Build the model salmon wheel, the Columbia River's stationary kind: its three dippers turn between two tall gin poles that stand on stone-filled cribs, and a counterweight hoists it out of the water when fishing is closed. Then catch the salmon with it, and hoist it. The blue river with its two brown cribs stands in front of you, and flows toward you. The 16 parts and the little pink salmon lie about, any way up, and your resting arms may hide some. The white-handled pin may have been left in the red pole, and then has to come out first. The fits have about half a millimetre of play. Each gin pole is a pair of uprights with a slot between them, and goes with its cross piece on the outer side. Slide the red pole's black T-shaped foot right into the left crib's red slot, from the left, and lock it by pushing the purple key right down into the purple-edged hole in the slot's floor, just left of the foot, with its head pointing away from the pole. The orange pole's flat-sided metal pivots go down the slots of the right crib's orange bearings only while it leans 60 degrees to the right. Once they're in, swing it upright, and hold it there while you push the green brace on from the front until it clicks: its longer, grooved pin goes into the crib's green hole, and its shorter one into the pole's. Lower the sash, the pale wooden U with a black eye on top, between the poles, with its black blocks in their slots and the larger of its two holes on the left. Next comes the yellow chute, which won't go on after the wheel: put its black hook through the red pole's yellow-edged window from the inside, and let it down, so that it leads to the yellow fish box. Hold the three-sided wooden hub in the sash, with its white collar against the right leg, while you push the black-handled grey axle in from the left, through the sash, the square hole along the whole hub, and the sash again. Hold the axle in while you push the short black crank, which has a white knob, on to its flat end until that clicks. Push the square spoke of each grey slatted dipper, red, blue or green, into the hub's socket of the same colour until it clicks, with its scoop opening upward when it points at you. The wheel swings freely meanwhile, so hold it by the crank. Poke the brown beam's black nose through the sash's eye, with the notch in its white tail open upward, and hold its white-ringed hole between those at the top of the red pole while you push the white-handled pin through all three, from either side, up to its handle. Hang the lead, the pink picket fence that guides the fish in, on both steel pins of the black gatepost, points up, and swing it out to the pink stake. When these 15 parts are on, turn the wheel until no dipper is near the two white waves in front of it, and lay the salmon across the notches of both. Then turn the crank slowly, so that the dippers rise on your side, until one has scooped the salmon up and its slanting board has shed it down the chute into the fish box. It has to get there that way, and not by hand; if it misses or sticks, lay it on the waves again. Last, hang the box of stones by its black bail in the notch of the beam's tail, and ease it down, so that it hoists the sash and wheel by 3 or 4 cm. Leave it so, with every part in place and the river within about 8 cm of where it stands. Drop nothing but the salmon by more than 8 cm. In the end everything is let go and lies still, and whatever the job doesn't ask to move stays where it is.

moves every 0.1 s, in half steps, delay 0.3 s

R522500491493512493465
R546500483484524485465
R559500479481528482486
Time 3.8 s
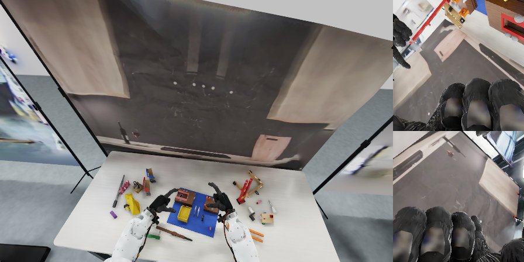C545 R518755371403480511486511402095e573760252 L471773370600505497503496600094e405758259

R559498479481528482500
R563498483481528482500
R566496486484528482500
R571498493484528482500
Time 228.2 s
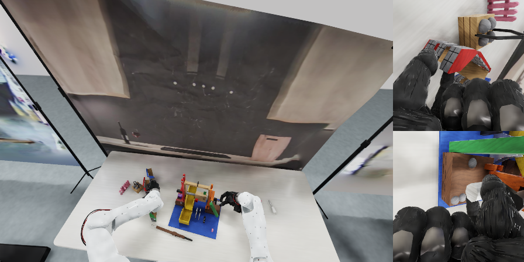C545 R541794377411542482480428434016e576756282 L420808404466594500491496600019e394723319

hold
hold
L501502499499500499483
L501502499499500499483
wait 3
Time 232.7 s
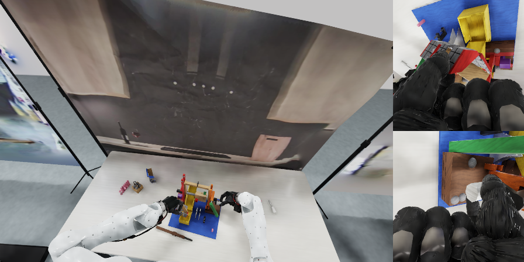C545 R541794377411542482480428434016e576756282 L481767354573562472510531595000e374718296

L542502502494500478500
L524504501495500487500e513528495
L518502501497498489500e511524494
L521502501497498489500
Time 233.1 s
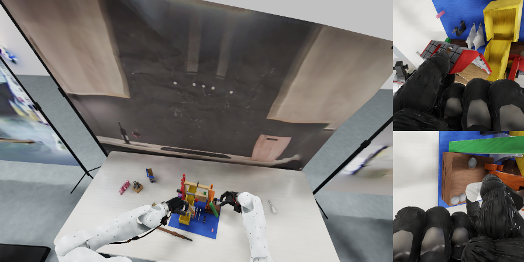C545 R541794377411542482480428434016e576756282 L490767353582549469515533593000e377723297

L521502501497500489500
L518502501497500492500
L514502503497500492500
L517500502497500492500
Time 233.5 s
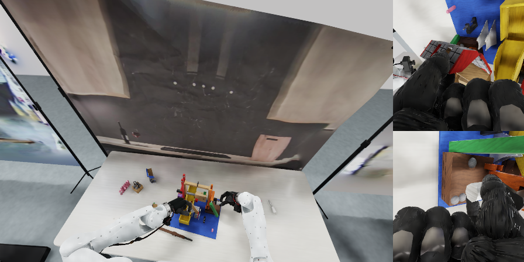C545 R541794377411542482480428434016e576756282 L494767353585541468518534592000e379727297

L516502504497500492500
L514500503498500493500
L507502501
hold
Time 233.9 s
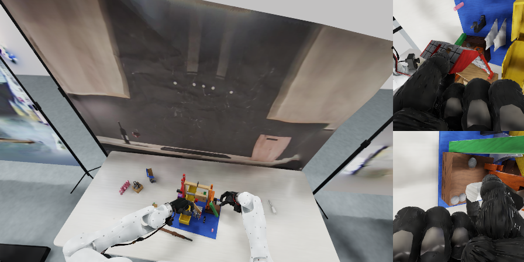C545 R541794377411542482480428434016e576756282 L497767353588535467520535592000e381730297

hold
hold
L502504504500498497500
L502510507
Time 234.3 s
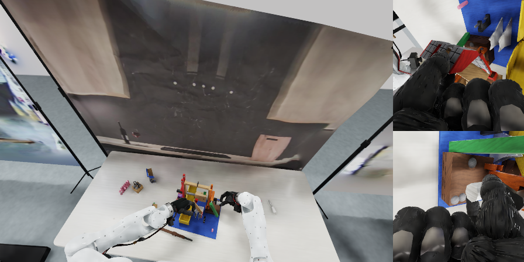C545 R541794377411542482480428434016e576756282 L499767353588533467521535591000e381731297

L500510506
L503506508
L503506511
L503504508
L502504510
